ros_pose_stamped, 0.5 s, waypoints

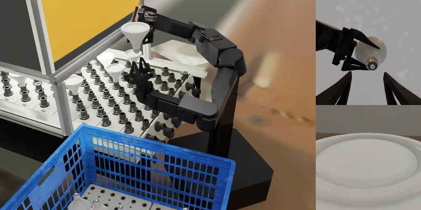R 499 186 572, 59 80 -11, 80 -59 1, 67. L 492 179 468, 11 -18 98, 84 54 0, 50. Camera 880 1477 1156, -29 -77 -56, -94 35 0
right_pose: {position: {x: 0.4987, y: 0.1855, z: 0.5721}, orientation: {x: -0.665, y: -0.338, z: -0.596, w: 0.298}}
right_gripper: {position: 0.0669}
left_pose: {position: {x: 0.4920, y: 0.1791, z: 0.4677}, orientation: {x: 0.052, y: 0.091, z: -0.474, w: 0.874}}
left_gripper: {position: 0.0503}

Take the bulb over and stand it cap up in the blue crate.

right_pose: {position: {x: 0.4988, y: 0.1855, z: 0.5719}, orientation: {x: -0.664, y: -0.338, z: -0.596, w: 0.298}}
right_gripper: {position: 0.0641}
left_pose: {position: {x: 0.4984, y: 0.1877, z: 0.5176}, orientation: {x: 0.047, y: 0.097, z: -0.474, w: 0.874}}
left_gripper: {position: 0.0501}
